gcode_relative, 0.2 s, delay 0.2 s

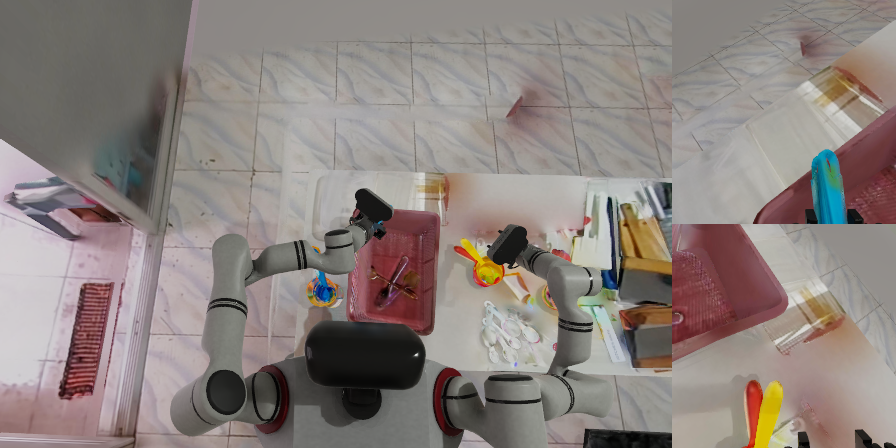R 376 -379 148, 49 12 -87, 76 -55 35, 42. L 430 -54 128, 46 -29 -84, -63 -77 -8, 28. Camera 58 39 1249, 31 1 -95, 2 -100 0

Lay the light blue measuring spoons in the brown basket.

T1 G91 G1 X-10.5 Y-10.5 Z-24.2 A-4.2 B9.6 C8.9 S41.8
T2 G91 G1 X-10.1 Y-19.3 Z-3.7 A-0.1 B0.1 C-6.5 S0.0
